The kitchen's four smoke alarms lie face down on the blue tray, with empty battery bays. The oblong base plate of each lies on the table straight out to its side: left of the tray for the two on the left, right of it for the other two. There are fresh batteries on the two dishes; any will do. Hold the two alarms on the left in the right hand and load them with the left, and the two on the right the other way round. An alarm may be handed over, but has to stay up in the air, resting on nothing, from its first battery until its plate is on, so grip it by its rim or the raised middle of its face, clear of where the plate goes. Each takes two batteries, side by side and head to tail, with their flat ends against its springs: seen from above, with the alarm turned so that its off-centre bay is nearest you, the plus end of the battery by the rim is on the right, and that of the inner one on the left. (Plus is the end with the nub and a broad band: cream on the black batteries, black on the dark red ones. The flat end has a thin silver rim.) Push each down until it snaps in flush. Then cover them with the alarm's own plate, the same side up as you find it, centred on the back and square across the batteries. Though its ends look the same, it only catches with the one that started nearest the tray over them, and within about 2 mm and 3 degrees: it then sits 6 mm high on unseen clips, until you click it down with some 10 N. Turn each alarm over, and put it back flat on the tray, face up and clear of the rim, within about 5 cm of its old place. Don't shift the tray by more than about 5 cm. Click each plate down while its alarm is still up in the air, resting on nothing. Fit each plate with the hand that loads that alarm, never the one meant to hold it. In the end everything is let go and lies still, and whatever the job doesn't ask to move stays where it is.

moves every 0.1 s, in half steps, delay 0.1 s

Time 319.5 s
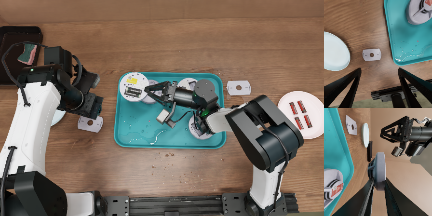C570 R484666323403503524494401488023 L440668308504600507598497481077

L479546492489346495500
L490550497488346496500
L496558500487346498500
L496576500487346500500
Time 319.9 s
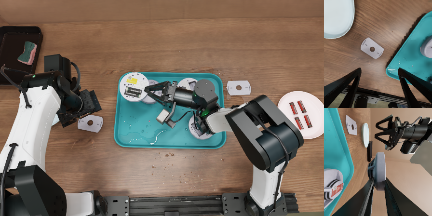C570 R484666323403503524494401488023 L437674306504600505590494544077

L497588496486346502500
L498588495487386503500
L501584494490428502500
L502556496494462504500
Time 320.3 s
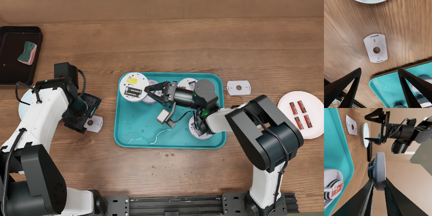C570 R484666323403503524494401488023 L436686306503600502539497592077

L502532496494482504500
L502516501496490504500
L501514503496496503500
L501514503
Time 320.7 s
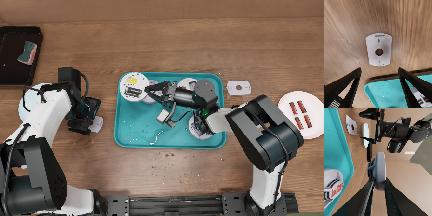C570 R484666323403503524494401488023 L435691306503600500524499597077

L503514504
L501510503
L501504503
hold
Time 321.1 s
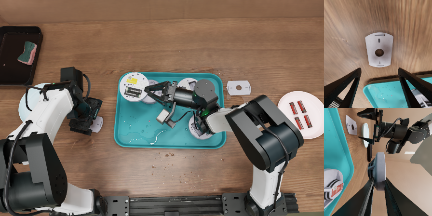C570 R484666323403503524494401488023 L436693306502600499524501597077

L498500504
hold
hold
hold
L501498503
L501498503
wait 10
L498504504
L497510505502498501500
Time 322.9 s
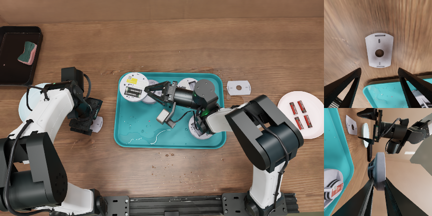C570 R484666323403503524494401488023 L436693306501600499524501597077

L498522504502496501500
L499530497
L500534487494494499500
L503532477491494500500
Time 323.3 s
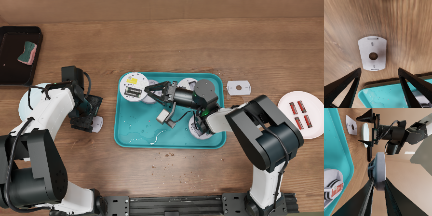C570 R484666323403503524494401488023 L435695309501600503523497597077

L503532475491496500500
L503530477493496501500
L501532476491498500500
L502528474491498500500
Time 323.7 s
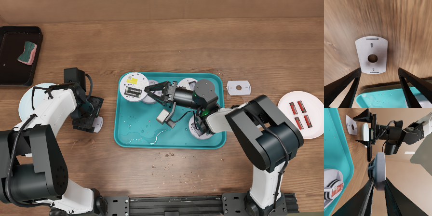C570 R484666323403503524494401488023 L435698309501600503522497598077

L499524475492496498500
L497522474494496499500
L496520476494496499500
L497518474492496498500
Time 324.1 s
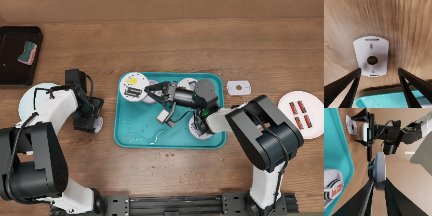C570 R484666323403503524494401488023 L435700309501600503522497598077

L499516475492496498500
L500514478492496498500
L500514478494498499500
L500514478494498499500
L499510479494498499460
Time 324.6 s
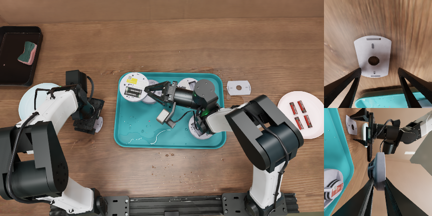C570 R484666323403503524494401488023 L436701308501600501522499598077

L499506488496498500460
L496504494497498501460
L497502496498498499460
L498502495498498499460
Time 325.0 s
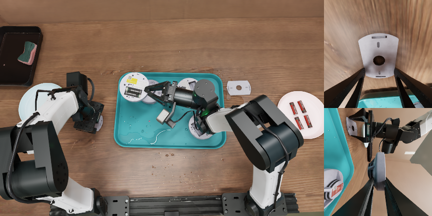C570 R484666323403503524494401488023 L436701307501600500521500598060

L497502496
L499502497
L500502496
L502502496
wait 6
L501476498
L500450500500502500490
